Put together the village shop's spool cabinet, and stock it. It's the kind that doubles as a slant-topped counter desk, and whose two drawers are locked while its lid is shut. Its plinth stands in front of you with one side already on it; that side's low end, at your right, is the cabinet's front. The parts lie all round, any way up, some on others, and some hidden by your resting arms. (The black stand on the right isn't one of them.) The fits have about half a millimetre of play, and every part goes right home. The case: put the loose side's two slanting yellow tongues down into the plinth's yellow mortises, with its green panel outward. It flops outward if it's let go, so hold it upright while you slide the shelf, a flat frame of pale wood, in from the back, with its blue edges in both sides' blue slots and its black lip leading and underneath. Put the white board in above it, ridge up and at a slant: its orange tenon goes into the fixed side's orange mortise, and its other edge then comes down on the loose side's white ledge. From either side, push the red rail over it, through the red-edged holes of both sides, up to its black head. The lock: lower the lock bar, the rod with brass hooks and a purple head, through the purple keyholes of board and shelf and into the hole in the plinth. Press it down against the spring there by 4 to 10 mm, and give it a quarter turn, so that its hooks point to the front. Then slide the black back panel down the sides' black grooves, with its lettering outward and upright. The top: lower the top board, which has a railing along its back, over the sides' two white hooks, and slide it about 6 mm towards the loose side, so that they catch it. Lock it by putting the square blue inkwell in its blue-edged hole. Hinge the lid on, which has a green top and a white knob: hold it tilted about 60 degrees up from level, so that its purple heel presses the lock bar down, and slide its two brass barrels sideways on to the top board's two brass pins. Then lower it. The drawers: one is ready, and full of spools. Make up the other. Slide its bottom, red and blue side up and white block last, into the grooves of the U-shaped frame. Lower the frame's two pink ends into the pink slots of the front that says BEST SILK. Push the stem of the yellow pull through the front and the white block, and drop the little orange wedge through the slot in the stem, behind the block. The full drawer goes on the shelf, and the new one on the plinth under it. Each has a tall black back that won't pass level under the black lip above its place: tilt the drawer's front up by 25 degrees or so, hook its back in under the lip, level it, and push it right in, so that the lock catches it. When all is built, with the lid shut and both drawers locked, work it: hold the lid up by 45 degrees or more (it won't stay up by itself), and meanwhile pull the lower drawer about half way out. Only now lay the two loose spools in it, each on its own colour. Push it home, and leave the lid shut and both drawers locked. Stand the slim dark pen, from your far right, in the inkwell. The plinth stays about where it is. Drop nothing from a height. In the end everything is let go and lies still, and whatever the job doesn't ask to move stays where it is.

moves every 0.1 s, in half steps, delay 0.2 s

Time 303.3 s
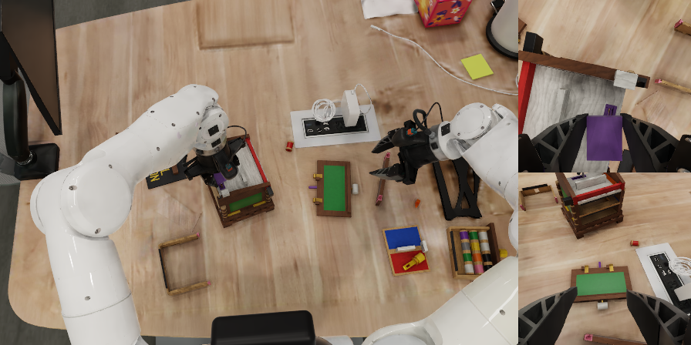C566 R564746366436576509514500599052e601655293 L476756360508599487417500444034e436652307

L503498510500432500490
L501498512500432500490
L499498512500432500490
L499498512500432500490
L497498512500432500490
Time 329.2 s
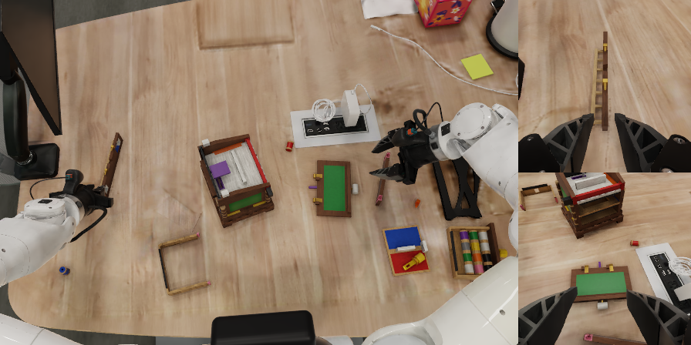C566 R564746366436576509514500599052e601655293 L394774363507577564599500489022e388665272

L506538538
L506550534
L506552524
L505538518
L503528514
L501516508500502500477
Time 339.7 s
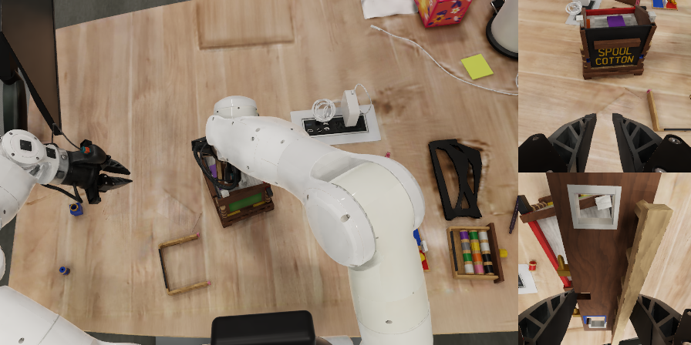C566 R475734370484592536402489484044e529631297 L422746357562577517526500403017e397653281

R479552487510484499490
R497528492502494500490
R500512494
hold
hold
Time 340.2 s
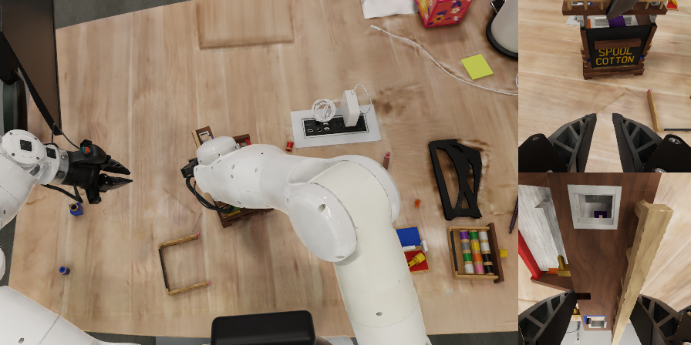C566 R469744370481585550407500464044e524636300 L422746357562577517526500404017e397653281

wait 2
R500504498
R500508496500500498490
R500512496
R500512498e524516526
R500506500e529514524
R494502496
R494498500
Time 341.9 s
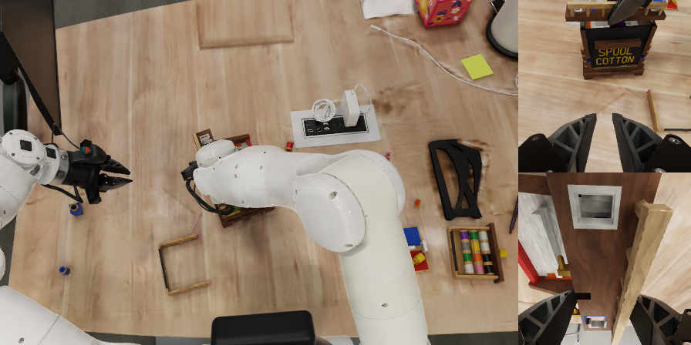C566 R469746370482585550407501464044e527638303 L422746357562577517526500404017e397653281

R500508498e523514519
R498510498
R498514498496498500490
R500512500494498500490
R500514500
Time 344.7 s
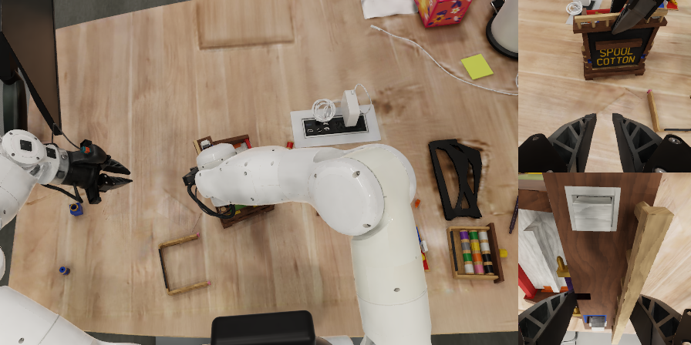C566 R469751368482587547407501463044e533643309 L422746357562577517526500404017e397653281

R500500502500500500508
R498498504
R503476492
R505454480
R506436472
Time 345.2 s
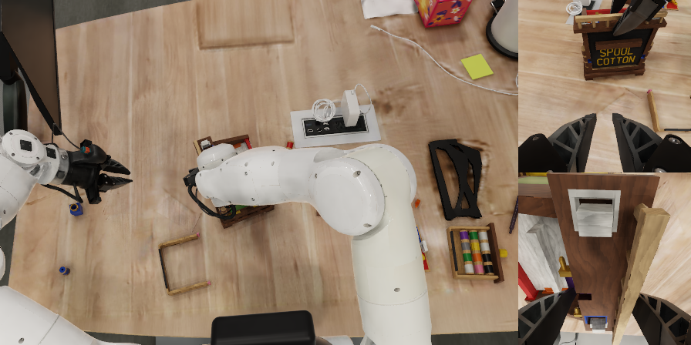C566 R470750367483587546407501463054e534642309 L422746357562577517526500404017e397653281

R508430470
R505454482
R498480498
R498496502
R496498502
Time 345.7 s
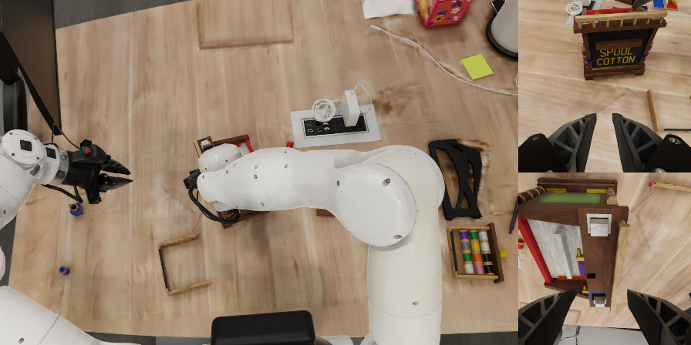C566 R472739361483587546407501463054e539634304 L422746357562577517526500404017e397653281

R496498502
R496496502
R496496502
R496498502
R496498502
R496496502
R496496502
R496498502
R496498502
R542502505485526513500 L460518495497500512523
R590504506468550526500 L420536491492500524523
R615506513464562532500 L401544488490500529514
R615508513462562532500 L401544488492500530500
R616510511462562532500 L403544488492500530500
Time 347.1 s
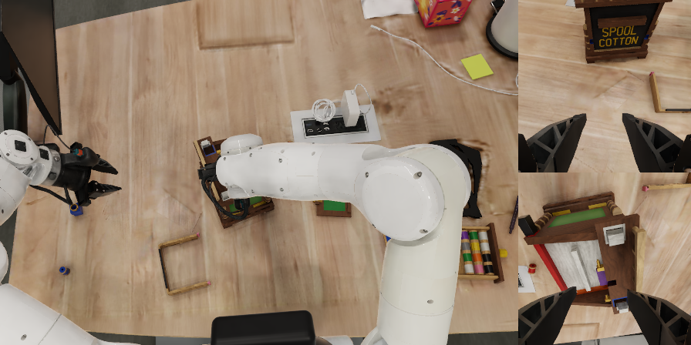C566 R483740361482591537402486486054e550635304 L412750356554583515527500404039e397654282

R615508513464562532500 L403544488492500530500
R616508511464562532500 L402546490492500530500
R615508513464562530500 L403548488492500530500
R617508517464564530500 L417548489492500528500
R617508517464562532500 L431546490492500524500
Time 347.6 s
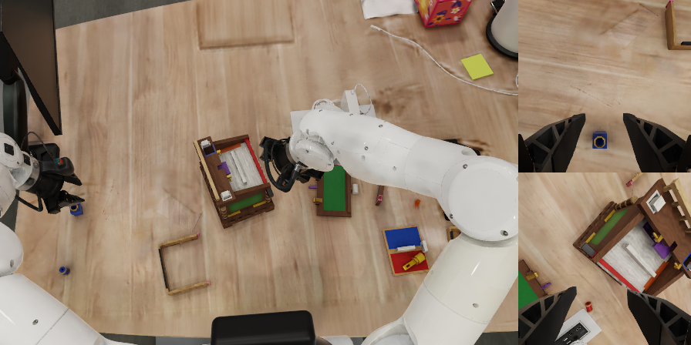C566 R511742362471594517418466546054e577641302 L387761354531595510527501404040e399658287

R619510516464564532500 L460542495493502516500
R619510518464564530500 L484538497496502508500
R619510516462564530500 L498522500
R621510518464564530500 L500508498
R611512515468558526500
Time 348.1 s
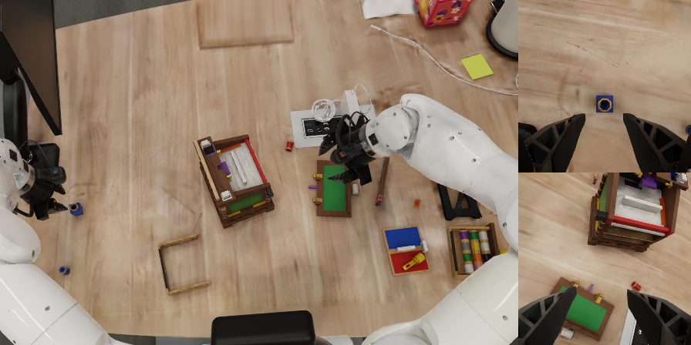C566 R539743364451587506466475591054e597651295 L375771352517598505527500404040e401664292

R601512512471550522500
R575510511479538517500
R558510510485528509500
R530506506492514503500
R514504505
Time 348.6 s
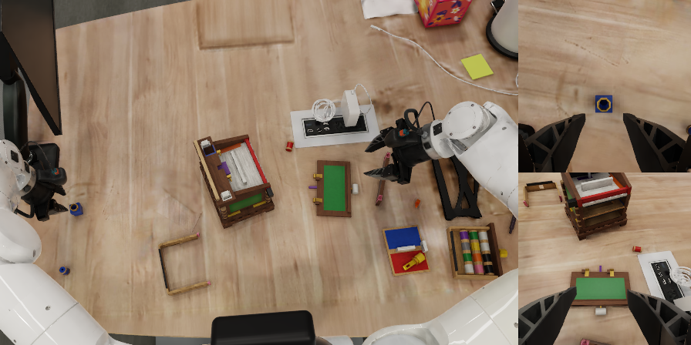C566 R561745366437577508510498599054e606660290 L375771352517598505527500404040e401665292

R506502504
R504500504
R504500504
R504500504
R504500504
R504500504
R504500504
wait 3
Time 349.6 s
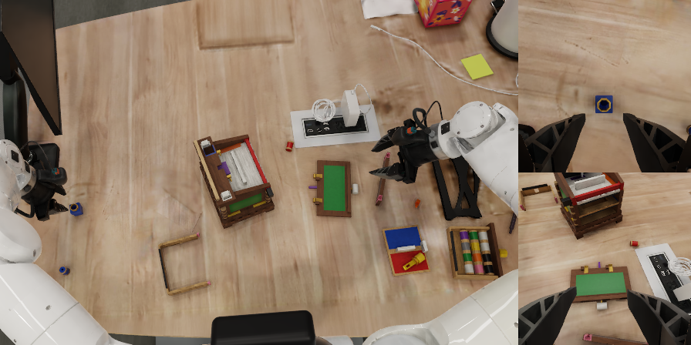C566 R564745366436577509514500599054e606661290 L375771352517598505527500404040e401665292

hold
L502526502
L506554504
L510562501
L508554497
L506540498
L504530500
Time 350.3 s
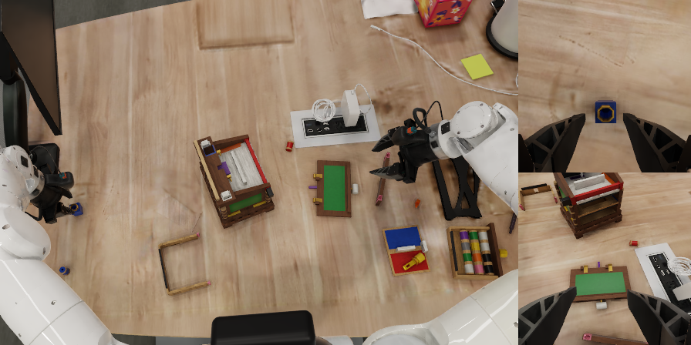C566 R564746367436577509514500599054e606661290 L377780353517598505527501404040e402671295

L502516500500498500460
L502506500500498500460
L500500500500498500473
L500500500500500500476
L500500500500500500476
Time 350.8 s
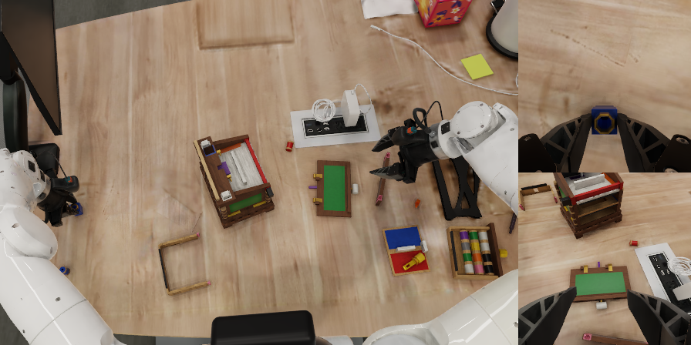C566 R564746367437577509514500599054e606661290 L377785353517598505527500404025e402673296

L500500500500500500476
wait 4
L502462500
L502426500
L509390511502496500490
L517378511
L527372516
L531372516504498500490
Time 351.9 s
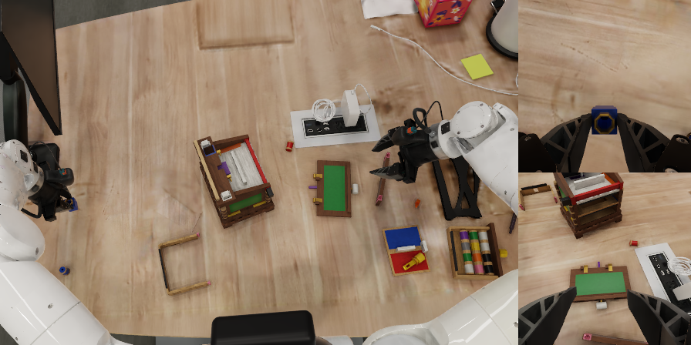C566 R564746367437577509514500599054e606661290 L379770352516599504528499404025e402663292

L547380519504496500490
L561388522
L583408525502498500490
L598426528
L612448529
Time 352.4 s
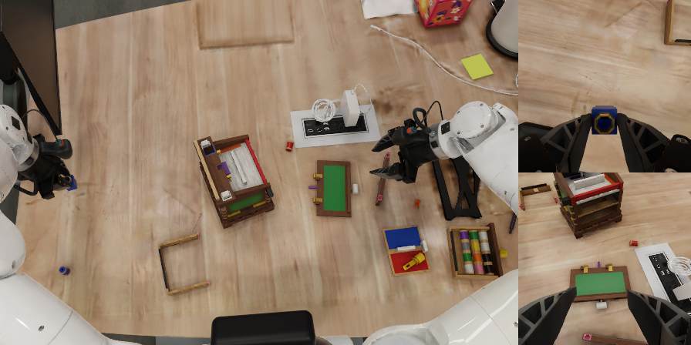C566 R564746367437577509514500599054e606661290 L388745355516599505531500405025e405646286

L616464529500500500490
L618480530
L618488530500500502490
L620496528500498502490
L620500528
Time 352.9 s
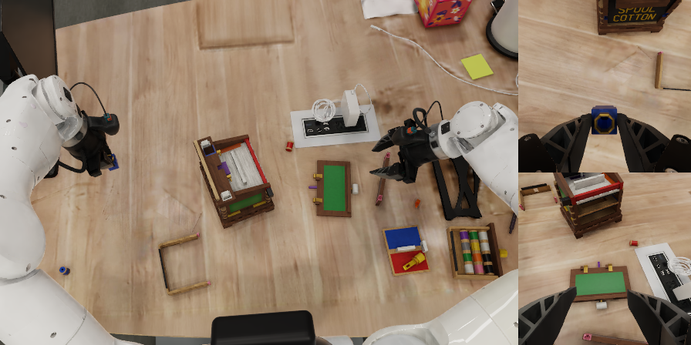C566 R564746367437577509514500599054e606661290 L418732363516599506534501406025e417636287

L621502526498500500490
L618504528
L618504530500498502490
L618504530
L607510525
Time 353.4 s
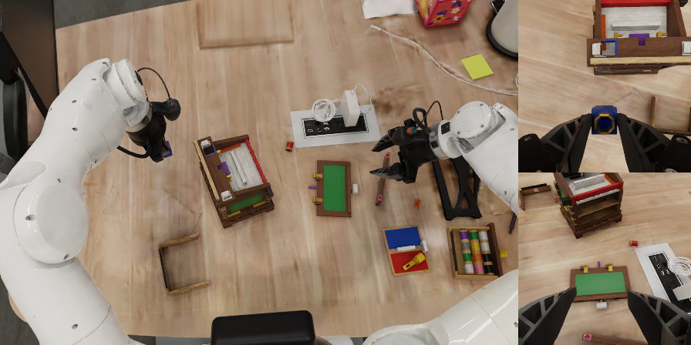C566 R564746367437577509514500599054e606661290 L445732369516598506536500407025e429635294

L595520524500500500490
L553534517
L515542509
L498528502
L500510500
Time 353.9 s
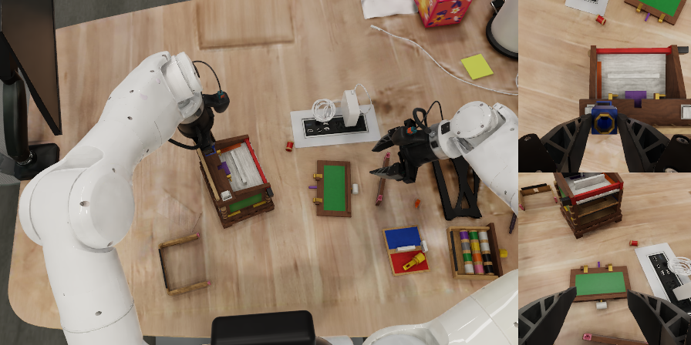C566 R564746367437577509514500599054e606661290 L468736376515599507537501407025e441640301

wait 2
L500504502
L498508504
L498512504
L496512502
L498508502
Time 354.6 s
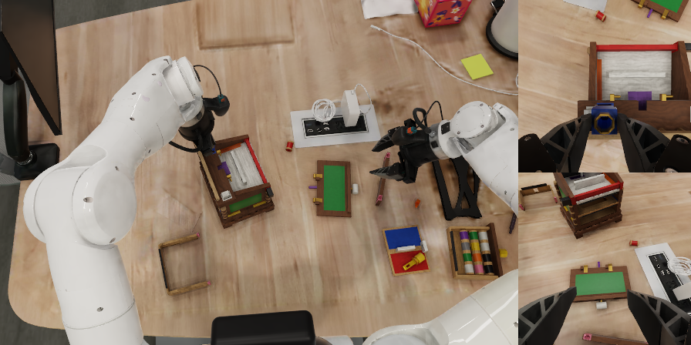C566 R564746367437577509514500599054e606661290 L468740376515599507537501407025e441642302

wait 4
L498502500
hold
L498506500
L498510500
L498512498
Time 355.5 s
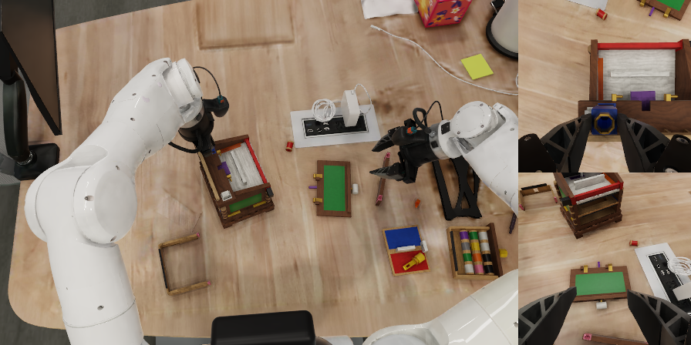C566 R564746367437577509514500599054e606661290 L467741377515599507537501407025e441643303

L500512498
L500508498
L500504498
hold
hold
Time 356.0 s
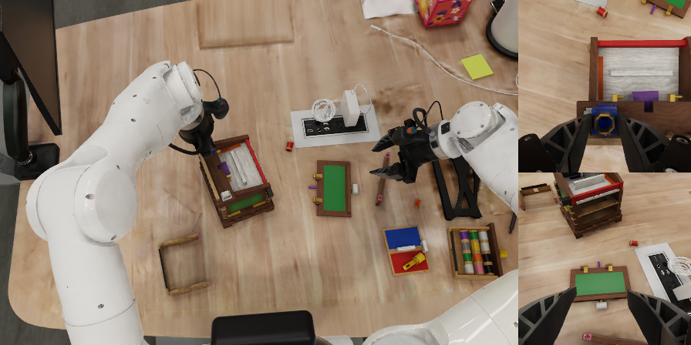C566 R564746367437577509514500599054e606661290 L467743377515599507537501407025e441644304

L500506498
L500510498
L500512498
L500512500
L500514500
L500512500
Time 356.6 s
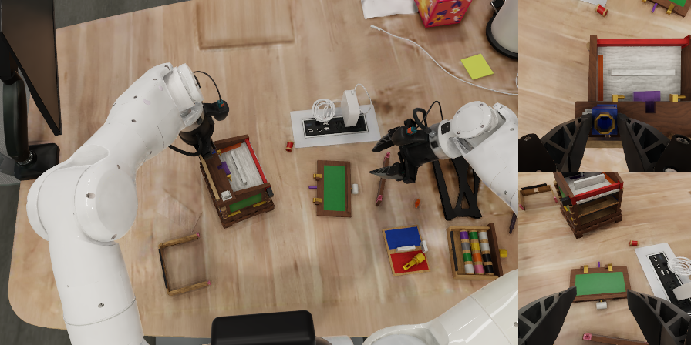C566 R564746367437577509514500599054e606661290 L467744377515599507537501407025e441644304

L500506500
hold
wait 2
L500502500500500500514
L502502500500500500510
L502500500500500500508
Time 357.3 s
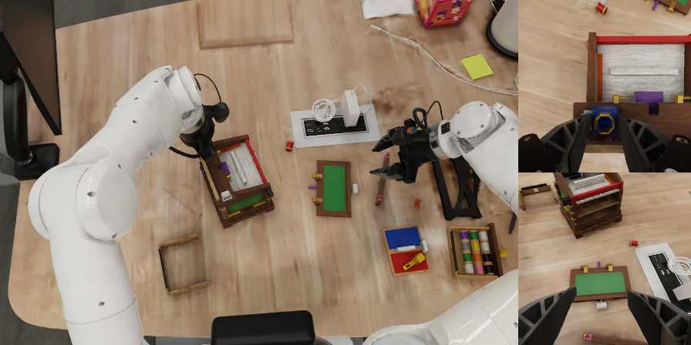C566 R564746367437577509514500599054e606661290 L467747377515599507537501407025e441645305

hold
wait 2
L498480498
L494462498
L490448497
L488446497
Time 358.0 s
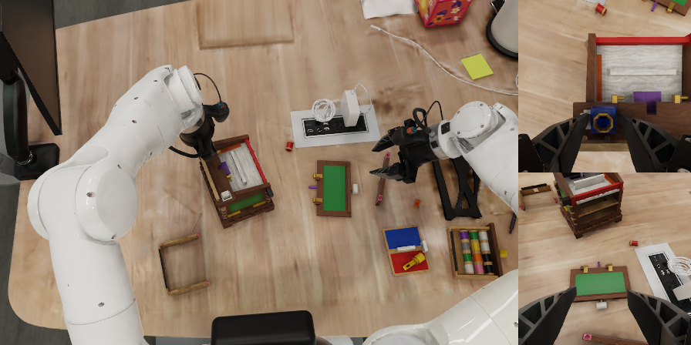C566 R564746367437577509514500599054e606661290 L467745376516599507537500407034e441644304

L492466499
L494488500
L496500498
hold
hold
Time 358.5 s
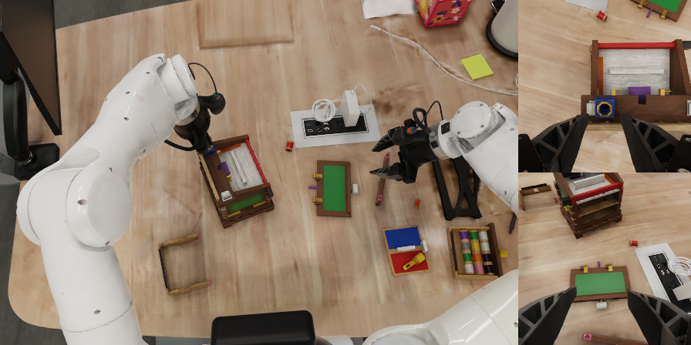C566 R564746367437577509514500599054e606661290 L466737376516599507537501407034e439640301

hold
R492518494511470489470 L455508481505502486500
R487538489519440477470 L416516465510506473500
R481546489520428471483 L387518455508502464500
R481546491520428471500 L391518455510502465500
R481544491522428471500 L393520455510504465500
R481544489522426471500 L395518455510504465500
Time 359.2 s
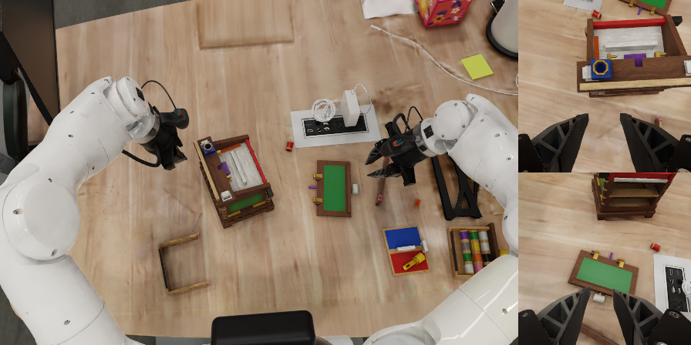C566 R562753365449586496472488595025e600660297 L450740369533594512532501405034e422640294

R479544487520426471500 L400518460508502466500
R479544487518428473500 L408516466508500470500
R479544487520426473500 L429516475507500478500
R479544487520426473500 L449514483505500484500
R479538487515436477500 L477506490503500492500
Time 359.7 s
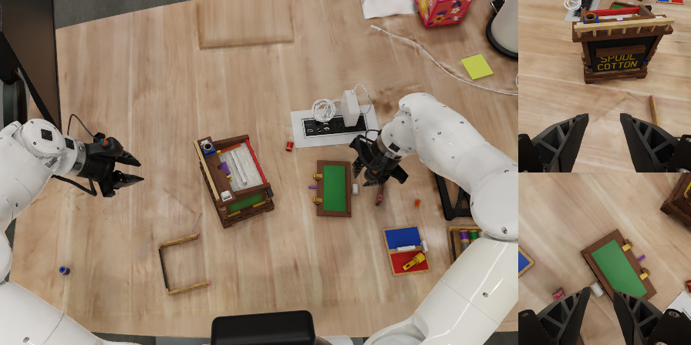C566 R560763363476597490421487560025e591658304 L429744360557581516526500404034e401649283

R483534489513444481500 L490504497
R488532493511462487500
R490532493504478492500
R494520496502490496500
R496506496
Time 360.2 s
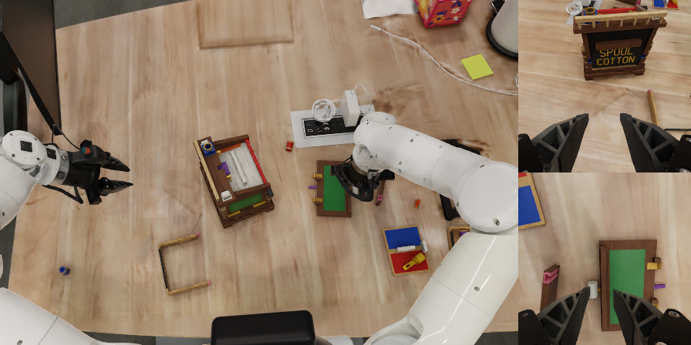C566 R557773362500600500401500510025e587658308 L422746357562577517527501404034e396653280

hold
hold
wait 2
R498526502
R498552504
R500562500
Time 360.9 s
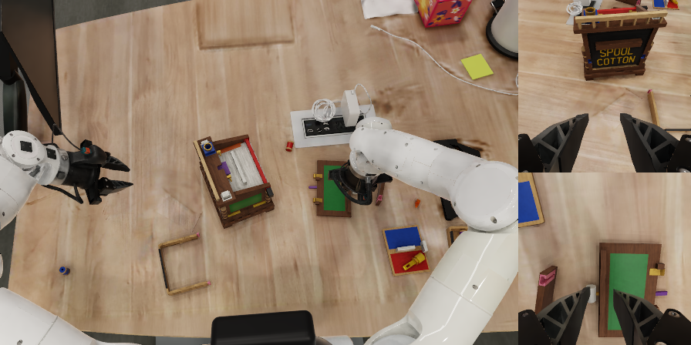C566 R556776362502600501400501506025e586660309 L422746357562577518527501404034e396653280

R500554498
R498540498
R498530498e479512515
R500516500e483502509
R504506498
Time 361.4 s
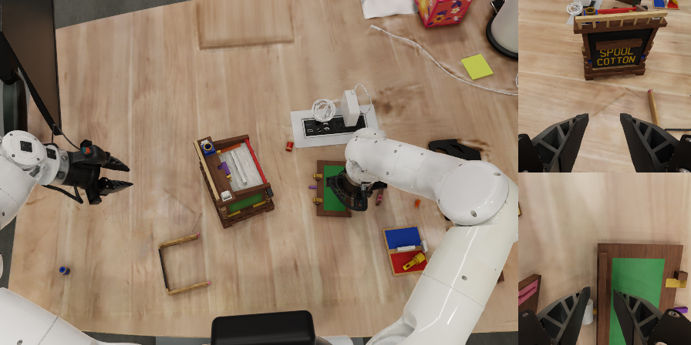C566 R556787362501600501400501506025e583666312 L422746357562577518527501404034e396653280

hold
hold
hold
R502502500498502500476
R502500500498500500476
R502502500500500498489
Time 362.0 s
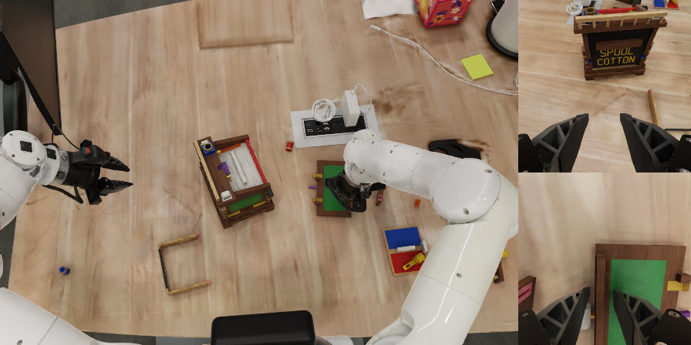C566 R556788362501600501400501506025e582667313 L422746357562577518527501404034e396653280

R502502500500500500493
R500502498500500500493
R500502498500500500493
hold
R500502496
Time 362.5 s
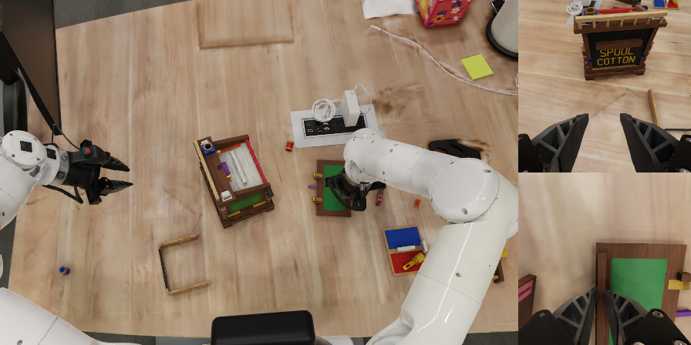C566 R556788362501600501400501506008e581667313 L422746357562577518527501404034e396653280

R500502496
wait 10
R495466492498510500493
R487432483498520500493
R454432465504538500493
R428454437506554500493
R411478412500558502493
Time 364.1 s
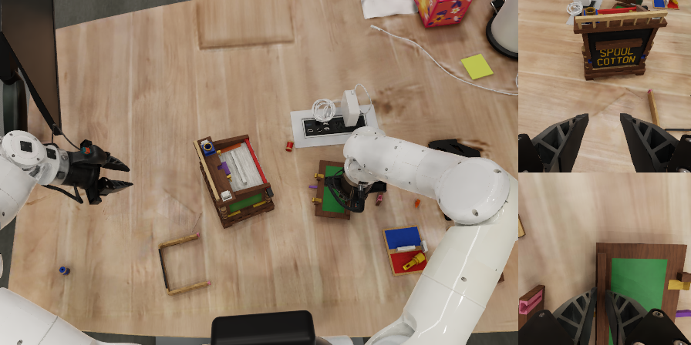C566 R555783359502600498401502513008e583663312 L422746357562577518527501404034e396653280

R411486414500558502493
R411494414500556500493
R411496412500556500493
R410502410500558502493
R410504408500558502493
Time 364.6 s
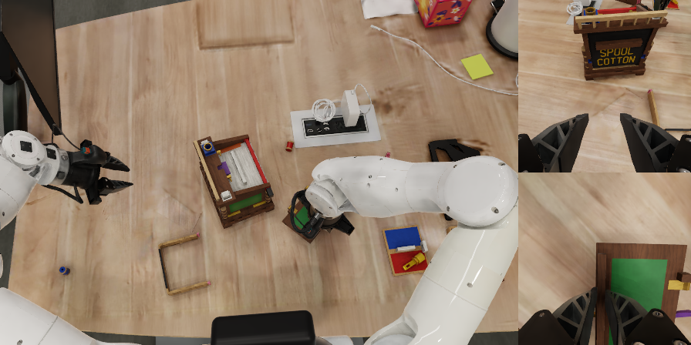C566 R534778337502600499427502568008e581659311 L422746357562577518527501404034e396653280

R410506406500556502493
R408508406500556504493
R414516410498552504493e460570528
R421522413496550504493e434540528
R451528449500534498493e434520524
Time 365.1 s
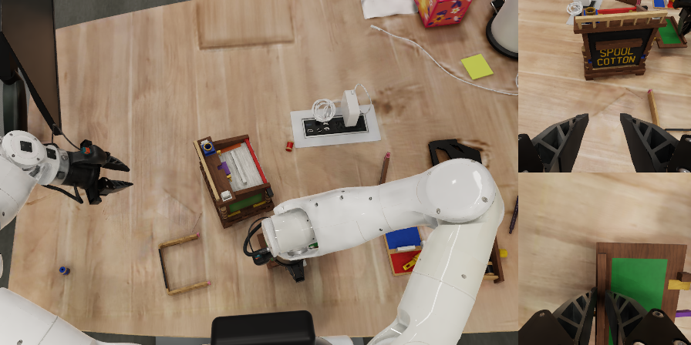C566 R516779317502600501469500595008e578671316 L422746357562577518527501404034e396653280

R470536466500522498493e445518519
R489524487500508498493
R500506502
R500500506
R500500506
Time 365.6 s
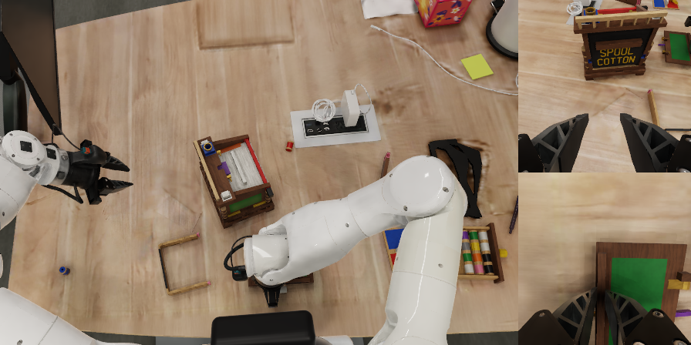C566 R505786305500600498493502600008e567678320 L422746357562577518527501404034e396653280

R500498506
R498498506
R498498506
R500498506
R500498506
R498498506
R498498506
R500498506
R500498506
R498506506
R498512506
R498512504e470476504
R498510504e462464506
R501502512
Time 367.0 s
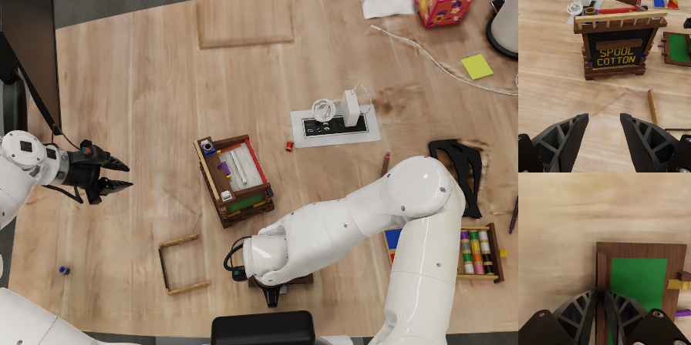C566 R505788304500600498494502600008e566678320 L422746357562577518527501404034e396653280

R501500510
R499500508
R499498508
R499498508
R499498508
R499498508
R499498508
R500500504
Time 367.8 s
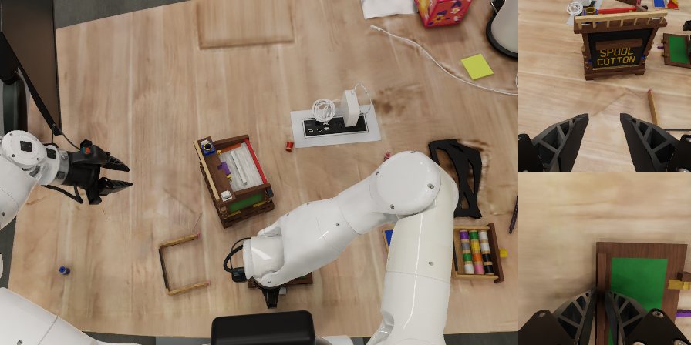C566 R505789305501600498493502600008e561674321 L422746357562577518527501404034e396653280

hold
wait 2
R500500500502500500514
R500500500502500500510
R500500496500500500507
hold
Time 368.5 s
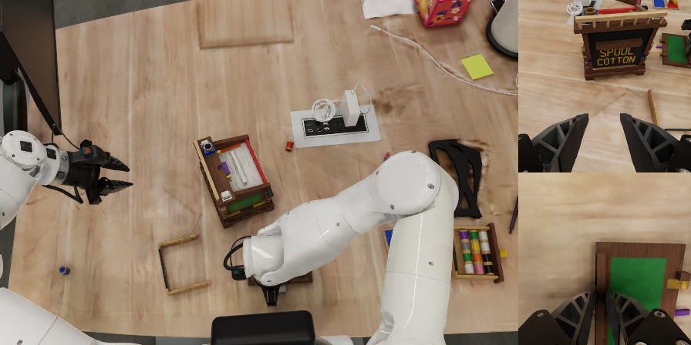C566 R505788306501600500494500600010e561674321 L422746357562577518527501404034e396653280

hold
hold
R498480496
R498460498498498500500
R496448504e487428489
R498446506e479416485
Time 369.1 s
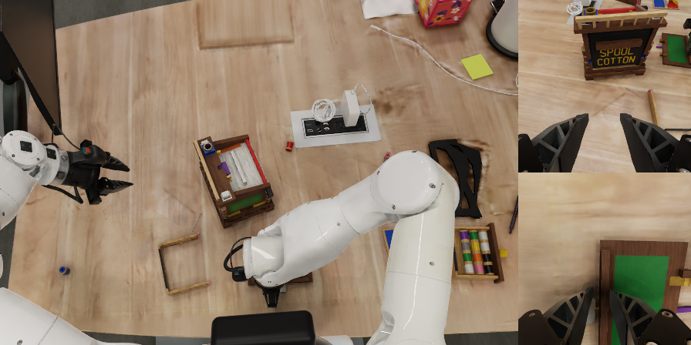C566 R505786305501600499494501600018e561672321 L422746357562577518527501404034e396653280

R503466510
R501488508
hold
hold
hold
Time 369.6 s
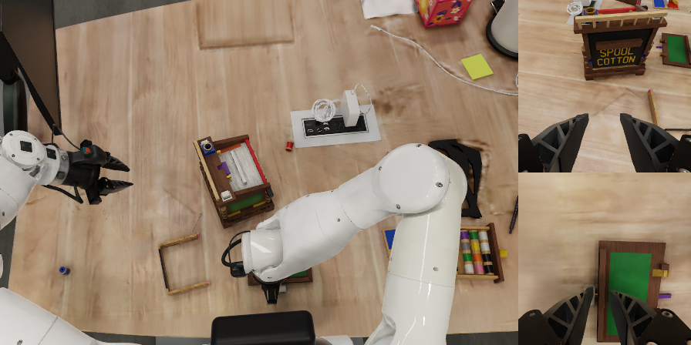C566 R504778306501600499493501600018e559661319 L422746357562577518527501404034e396653280

R528484530499504510500 L538512476500502500489
R558468560501506520500 L575526453498506500489
R577458581503512522500e616442439 L596528438496508498494
R577456579503512522500e605446430 L596528440498508500500
R581456583505510522500 L596528438500508500500
R579458583504512524500 L596528436498508500500
